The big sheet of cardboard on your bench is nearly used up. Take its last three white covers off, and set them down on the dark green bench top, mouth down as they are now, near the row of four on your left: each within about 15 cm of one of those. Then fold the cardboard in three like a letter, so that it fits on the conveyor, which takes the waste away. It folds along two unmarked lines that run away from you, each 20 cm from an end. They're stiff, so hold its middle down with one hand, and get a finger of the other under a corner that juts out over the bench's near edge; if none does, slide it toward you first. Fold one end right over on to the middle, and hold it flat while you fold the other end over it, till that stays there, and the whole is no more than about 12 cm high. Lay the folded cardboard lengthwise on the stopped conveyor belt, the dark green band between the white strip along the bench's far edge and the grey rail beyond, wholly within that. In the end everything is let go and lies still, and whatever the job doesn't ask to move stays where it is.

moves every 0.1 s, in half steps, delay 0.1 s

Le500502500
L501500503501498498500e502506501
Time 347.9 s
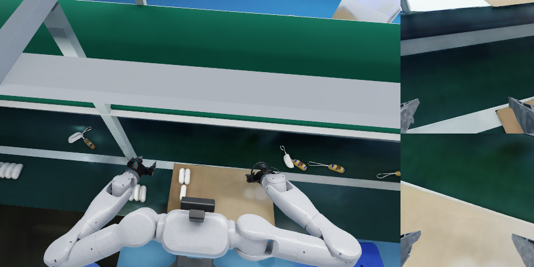C560 R581797359489583554598500520082e620712259 L438792378530555578594499465083e386734260

L505502504501496494500e501510503
L508502508500492491500e503516503
L509504510500490489500e504522506
L517504512500490485500e506528507
L520506515499490482500e507532510
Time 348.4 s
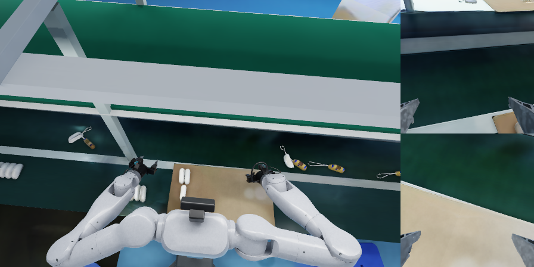C560 R581797359489583554598500520082e620712259 L440793379529553580595493470083e387737260

L523506517499488482500e508536512
L528508517497486481500e508540517
L538510517496488479500e509542519
L545510518497488477500e511544525
L551512518495490476500e511544529
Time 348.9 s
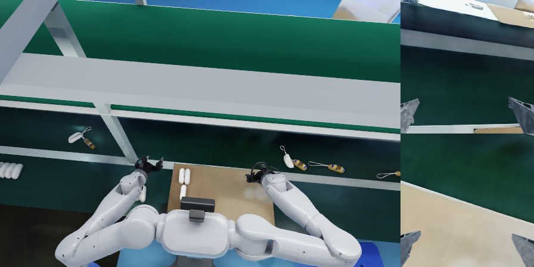C560 R581797359489583554598500520082e620712259 L447795383529550582595475481083e389746264

L561512516493492477500e512544536
L565512516492492479500e515544541
L576512512490494478500e517544547
L582514508487496479500e516540553
L588512504487500481500e518536558
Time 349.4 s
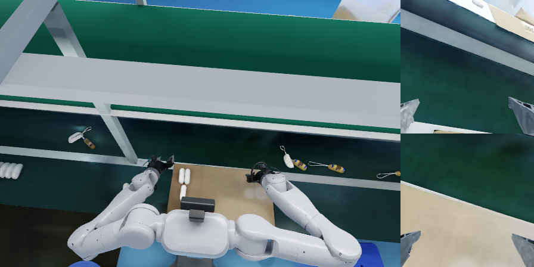C560 R581797359489583554598500520082e620712259 L464800385533551580589456492083e392757274

L590512498487502485500e518532563
L593514493485504489500e518526567
L594516485484508493500e519520570
L588516480484510497500e519514572
L581518475485510500500e519506572
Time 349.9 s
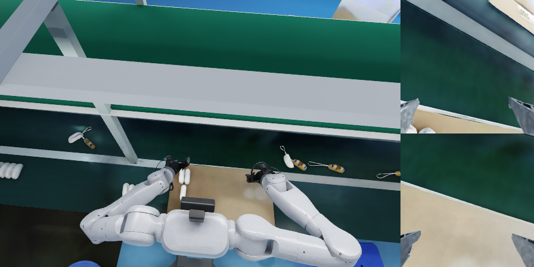C560 R581797359489583554598500520082e620712259 L486805382540559570584446497083e397764290

L572520471485510504500e518500573
L560524468484512511500e518494573
L548524466485512513500e519488572
L532526466486512516500e518482569
L519530467488512521500e517476566
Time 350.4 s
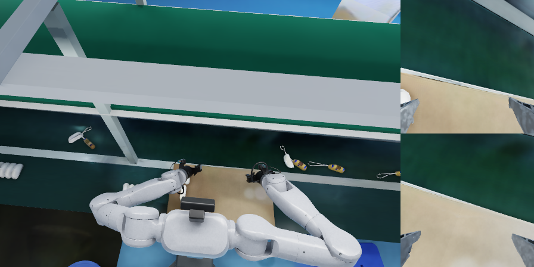C560 R581797359489583554598500520082e620712259 L501811374541571557587451498083e401763307

L504530471490510524500e516472564
L493530475491508525500e516468557
L480528480495506526500e514466552
L471526483494506528500e512464547
L464524488495504526500e512464542
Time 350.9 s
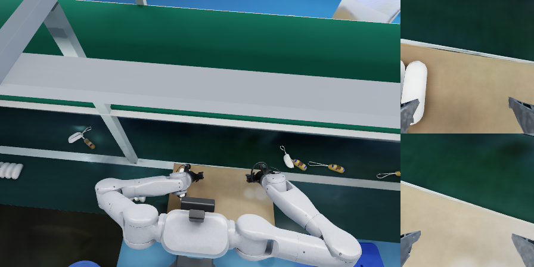C560 R581797359489583554598500520082e620712259 L500820365527585545596472495083e405756322

L460518496498502525500e510466537
L456516496498502525500e509468530
L461512500499502522500e507470525
L462508503499500517500e506474520
L468506503500498515500e504478515
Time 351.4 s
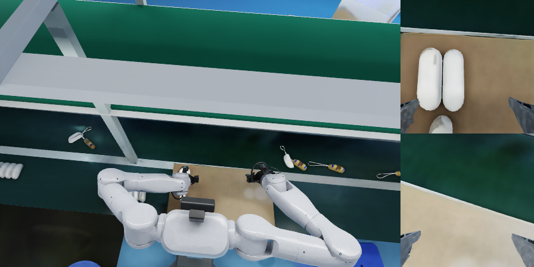C560 R581797359489583554598500520082e620712259 L490825362510590542599492493083e407748330

L474504504501498512500e503484512
L488502501e501490507
L495500502e499496502
hold
hold
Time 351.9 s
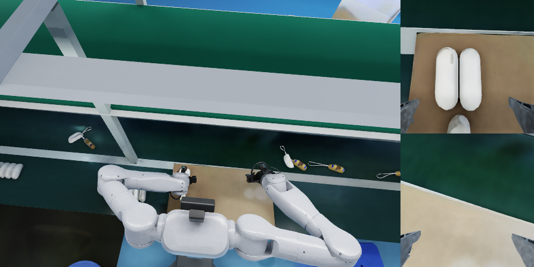C560 R581797359489583554598500520082e620712259 L485826363503590542600500494083e408745332

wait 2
L496524520
L493546536
L489538526
L494534519
L500538520
L496538518
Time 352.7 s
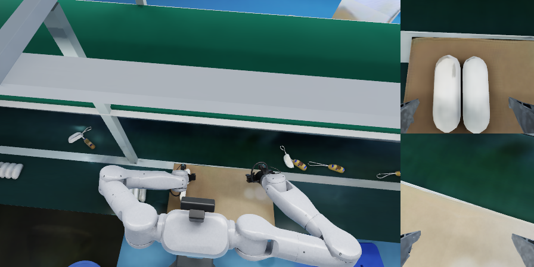C560 R581797359489583554598500520082e620712259 L484834369503590543600499494083e409747333

L497530512
L498524510
L501520507
L502518505
L500516504
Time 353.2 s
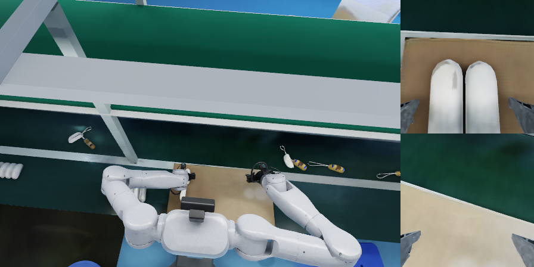C560 R581797359489583554598500520082e620712259 L484840372503590543600499495083e411749333

L500514504
L500512504
L501512503
L501514503
L502510501
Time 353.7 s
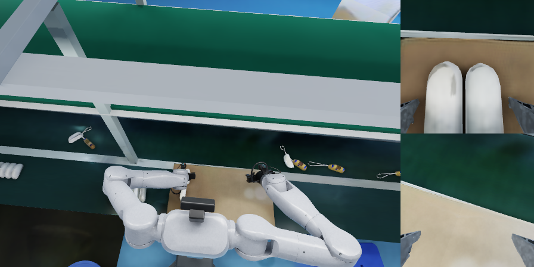C560 R581797359489583554598500520082e620712259 L484843374503590543600499494083e412750333

L500504500
hold
hold
hold
L500502500499500502464
L500502500499500502464
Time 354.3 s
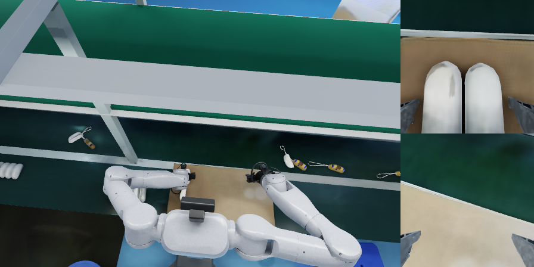C560 R581797359489583554598500520082e620712259 L484844374503590543600500494076e412750334

L501500498500500500478
L501500498500500500491
L501500498500500500491
L500500500500500500491
L500500500
L501500498
L498476499
L496450500
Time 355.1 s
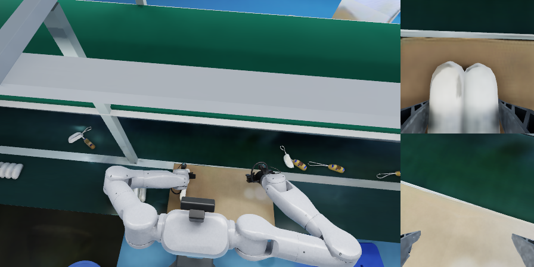C560 R581797359489583554598500520082e620712259 L484844374503590543600500494056e413750334

L497434507
L497434507
L498458505
L499482506
L501496503
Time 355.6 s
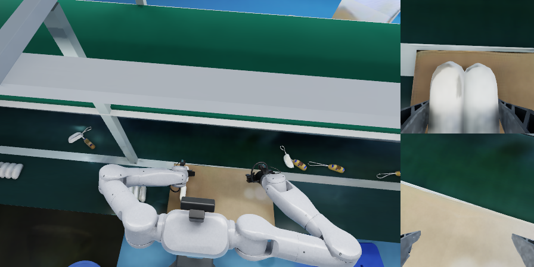C560 R581797359489583554598500520082e620712259 L483832374503591542600500494056e409745333

L501496503
L501496503
hold
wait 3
L478494481
L456490461
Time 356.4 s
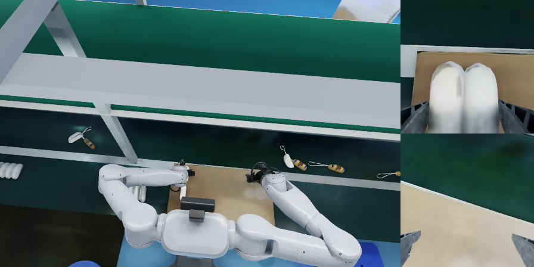C560 R581797359489583554598500520082e620712259 L483831374503591542600500494056e409745333

L463494466
L463500464
L455500458
L443502446497502501490
L463502464
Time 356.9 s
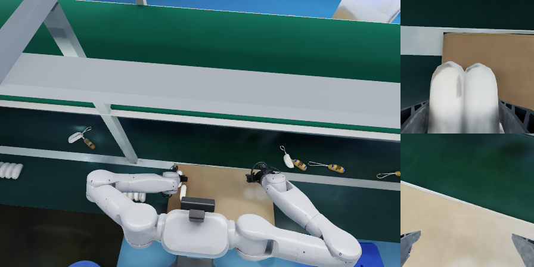C560 R581797359489583554598500520082e620712259 L472829364503590543600500493056e398741324

L463504464
L455504458
L443506446498502499490
L462504463
L460506463
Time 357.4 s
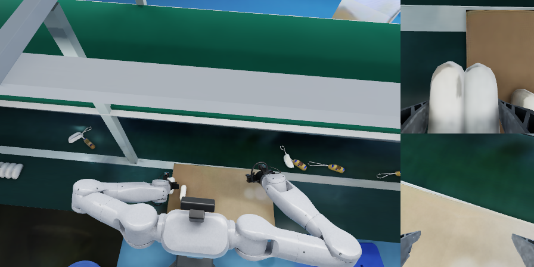C560 R581797359489583554598500520082e620712259 L462830355504590543600499492056e390736314

L454504456
L442506444499500502490
L462506462
L464518462
L462524463498502499490
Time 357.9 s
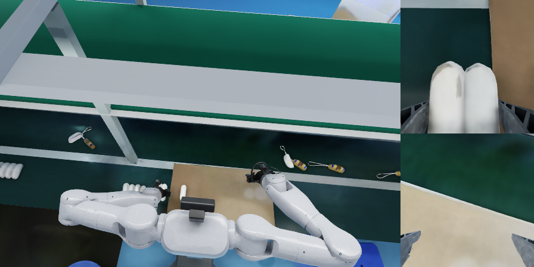C560 R581797359489583554598500520082e620712259 L451830346504590543600500491056e384730301

L459526460
L474532480
L491536491
L497536497
L499528497
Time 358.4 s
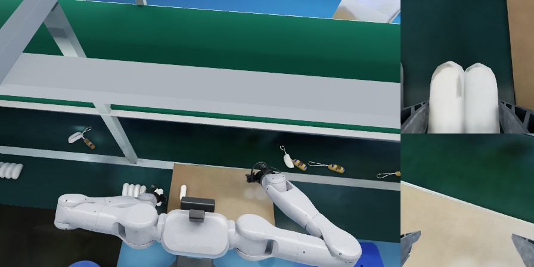C560 R581797359489583554598500520082e620712259 L445837340504591542600500491056e383729298

L499522497
L501518498
L501516498
L501514498
L499510497
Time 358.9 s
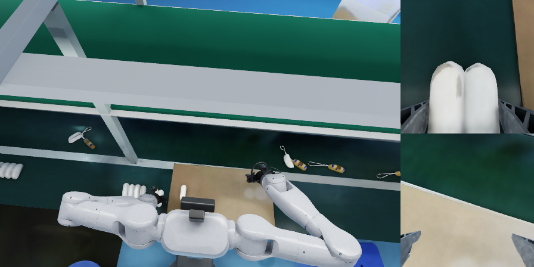C560 R581797359489583554598500520082e620712259 L445842340504591542600500491056e384731300

L499512497
L498514499
L501514498
L501508498500502500519
L499504497500502500519
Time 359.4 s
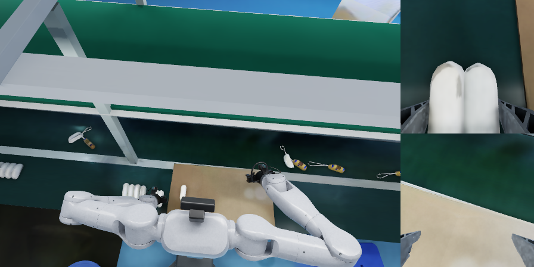C560 R581797359489583554598500520082e620712259 L445844340504591542600500490058e385732302

L498504499500500500512
L496504498
hold
hold
hold
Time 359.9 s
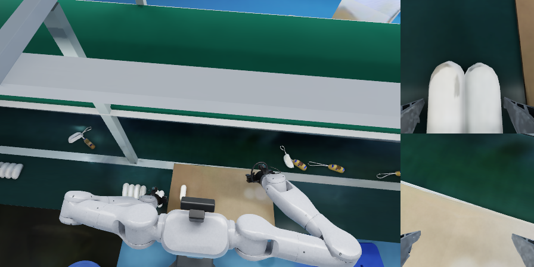C560 R581797359489583554598500520082e620712259 L445845340505591542600500490073e385732301

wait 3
L500468500
L500434500
L528422506
L551426507
L574456506501500498491
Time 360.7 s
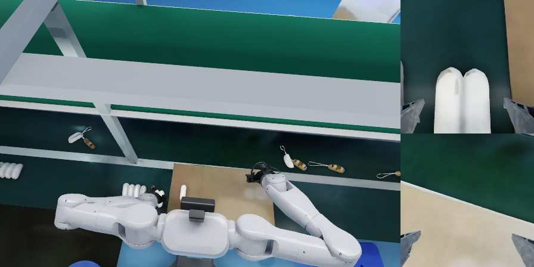C560 R581797359489583554598500520082e620712259 L447834339503591541600501491073e384729299

L580484507503502499491
L583496504502502496495
L553498499
L549498502500502500494
L555500505499500502494
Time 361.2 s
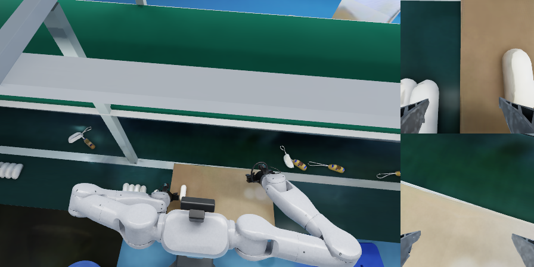C560 R581797359489583554598500520082e620712259 L463830340504591542600500491063e390738311

L566500503
L551500503
L541500501
L532500501
L526500501
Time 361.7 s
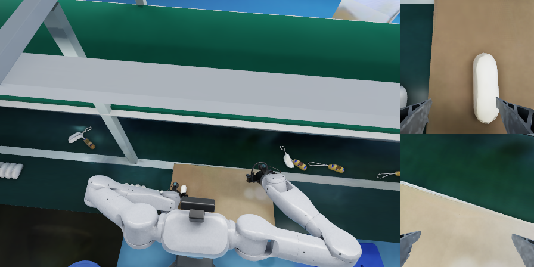C560 R581797359489583554598500520082e620712259 L475830341504591542600500491059e398746321

L522500501
L517498501
L513498501
L511500500
L511500500e515498520
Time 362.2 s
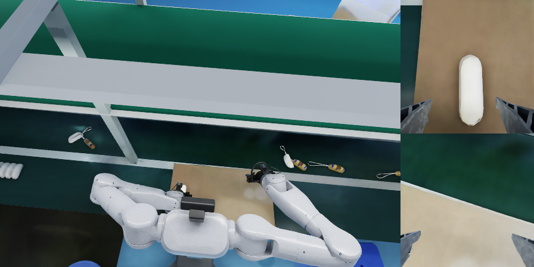C560 R581797359489583554598500520082e620712259 L480830341504591542600500491059e402748325

L511500500e516496522
L509498504
L505500502
L502500501
hold
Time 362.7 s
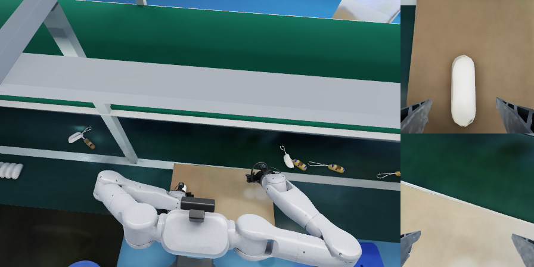C560 R581797359489583554598500520082e620712259 L482830341504591542600500490059e405749328

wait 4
L500518509
L501538518
L498530510
L499526508
L502528510
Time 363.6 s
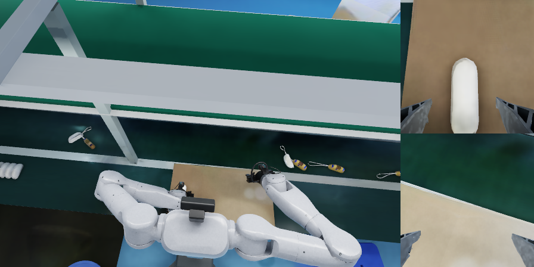C560 R581797359489583554598500520082e620712259 L482835344504591542600500491059e406750328

L500530511
L499520506
L500516504e509498510
L501516503e509496510
L501512507
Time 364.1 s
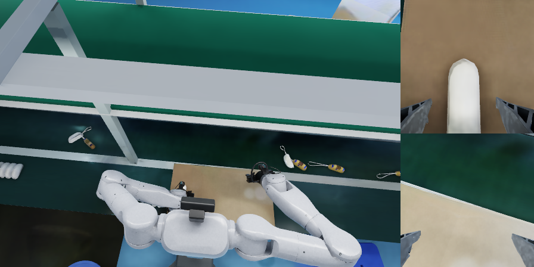C560 R581797359489583554598500520082e620712259 L482841346504591542600500491059e408751329

L499512506
L500512504
L501512503
L502512501
L500508500
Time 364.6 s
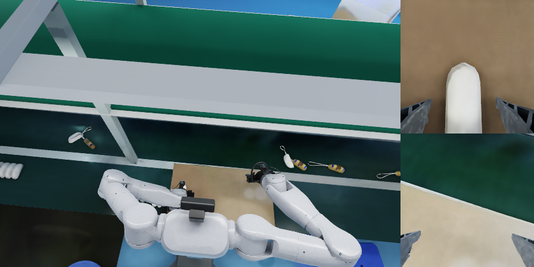C560 R581797359489583554598500520082e620712259 L482843348504591542600500491059e409751330

L499504497
hold
hold
hold
hold
hold
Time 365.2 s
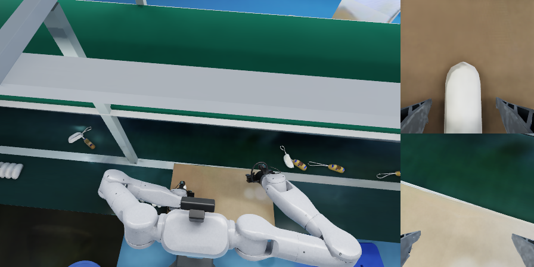C560 R581797359489583554598500520082e620712259 L482844348504591542600500491059e409751330

L500500500500500500460
L500500500500500500460
L500500500500500500474
L499500502500500500491
L499500502500500500491
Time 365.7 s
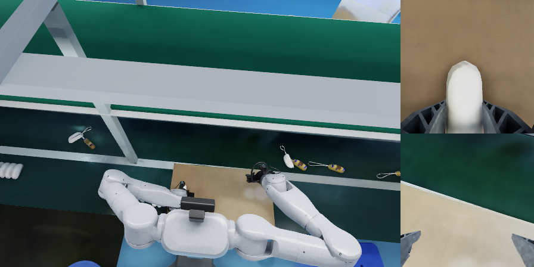C560 R581797359489583554598500520082e620712259 L482844347504591542600500491028e409751330

L499500502500500500491
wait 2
L497474501
L496450500
L499436502
L499436502
L501460503
L503486503
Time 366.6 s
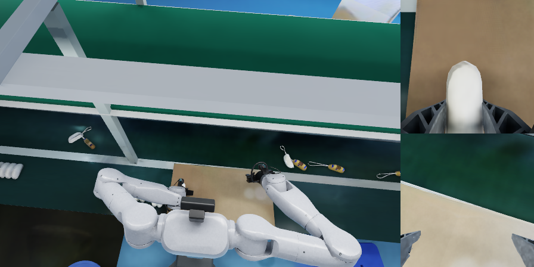C560 R581797359489583554598500520082e620712259 L481833348504591542600500491028e405746329

L500498500
hold
L475492513
L450486528
L456488524
L456494526
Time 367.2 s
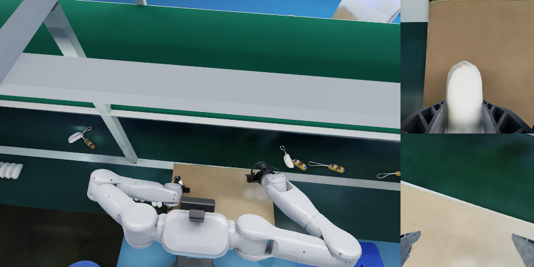C560 R581797359489583554598500520082e620712259 L476830351504591542600500490028e400741326

L448500529
L431502537
L454500526
L453500527
L447502531
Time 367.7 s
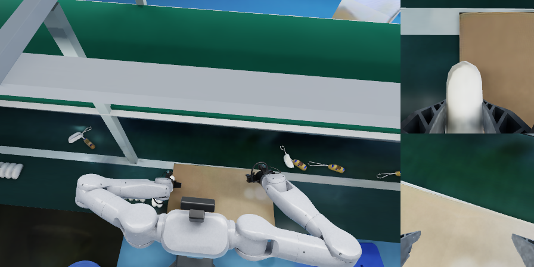C560 R581797359489583554598500520082e620712259 L465830357504591542600500491028e393735319

L429502541
L454500526
L456514524
L452528529
L453524523
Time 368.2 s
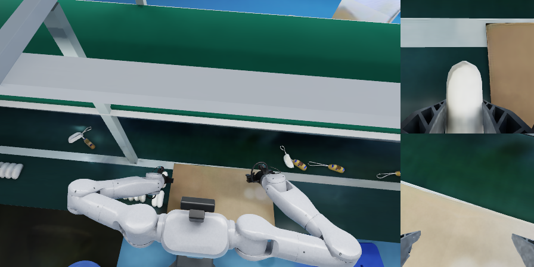C560 R581797359489583554598500520082e620712259 L452832365505591542599499490028e388731312

L476534509
L496550500
L499550497
L500538496
L501526498
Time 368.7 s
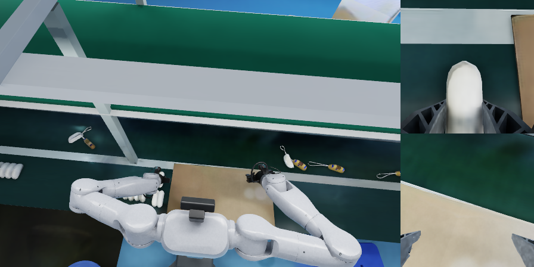C560 R581797359489583554598500520082e620712259 L448841367504591542600500491028e389733314

L502520496
L501512498500502500518
L501506498500502500518
L499502497500500500512
hold
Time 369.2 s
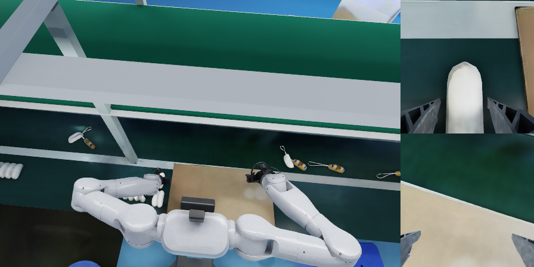C560 R581797359489583554598500520082e620712259 L448844367504591542600500490043e390735315

hold
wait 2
L500474500
L500448500
L502432505
L502432505
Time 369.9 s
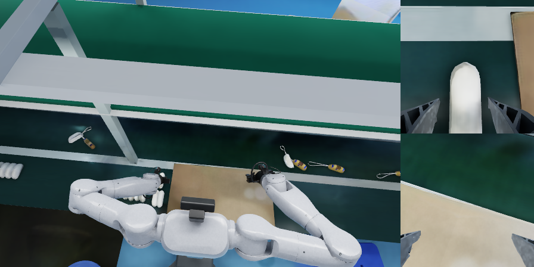C560 R581797359489583554598500520082e620712259 L448839366504591541600500490045e389732312

L502458505
L502484505
hold
hold
R501504503499502502500e501504503
R499514513498506505500e504518515
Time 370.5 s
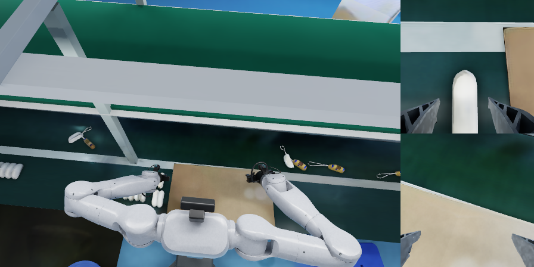C560 R581797359489583554598501519082e620712260 L448832367504591542600500490045e387730309

R498530525493510510500e508534532
R490546537492514514500e509550550
R482562547488516517500e508562567
R466572553483516519500e502570584
R453580556479516517500e492572602
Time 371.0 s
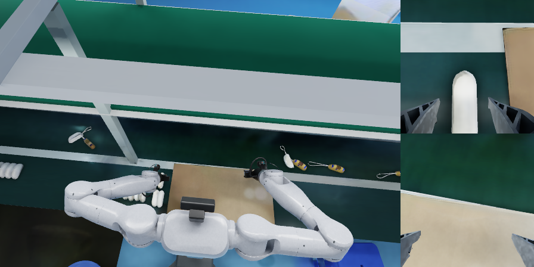C560 R581807365486586550599511508082e621721268 L448832367504591542600500490045e387730309

R438584556476512514500e480568614
R427582557474508510500e467560625
R418574558472504503500e453550632
R414564556475500498500e439538633
R415550554476498494500e428524628
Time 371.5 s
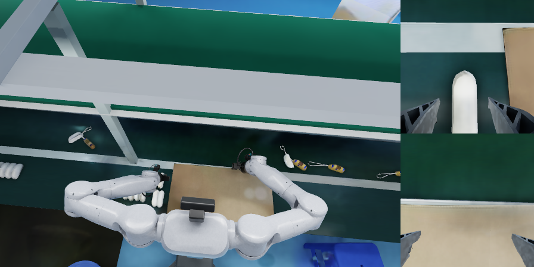C560 R566830378483595528598520491082e614736299 L448832367504591542600500490045e387730309

R423536551479498488500e421510620
R431518553484496486500e416498607
R439506550488494484500e418490591
R451496546492496483500e421486575
R458490541496496485500e433484558
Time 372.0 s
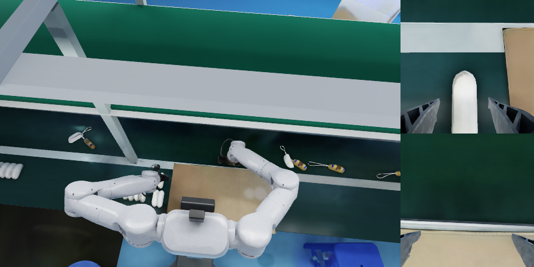C560 R550837389494599510599508488082e596738324 L448832367504591542600500490045e387730309

R472490534497496488500e447486540
R482492521499498493500e467492525
R493496510e487496510
hold
hold
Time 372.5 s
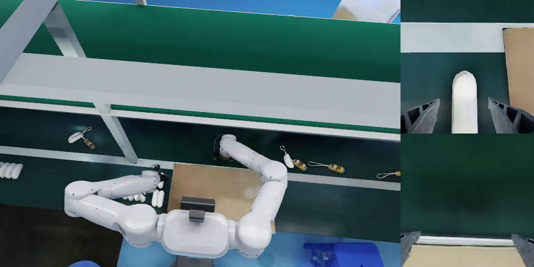C560 R545836394500600508599500490082e586736332 L448832367504591542600500490045e387730309

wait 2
R500510500
R499520502
R500526500
R499524497
R499522497
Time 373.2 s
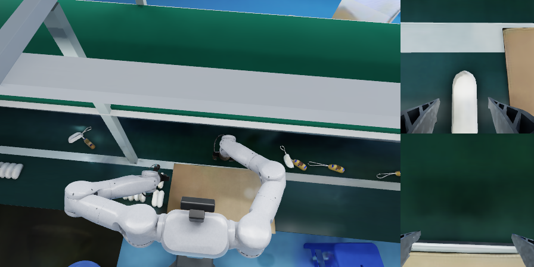C560 R545839395501600509599500490082e585738333 L448832367504591542600500490045e387730309

R498520499
R498520499
R499518497
R499516497
R499514497
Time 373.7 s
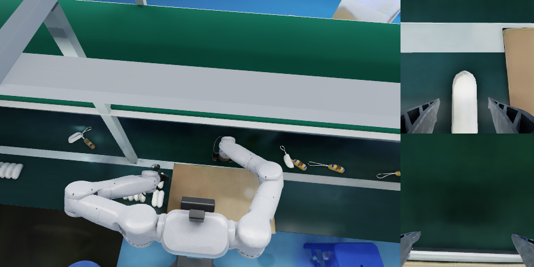C560 R545843396501600509599500489082e583740333 L448832367504591542600500490045e387730309

R499514497
R499512497
R499510497
R499510497
R501510498
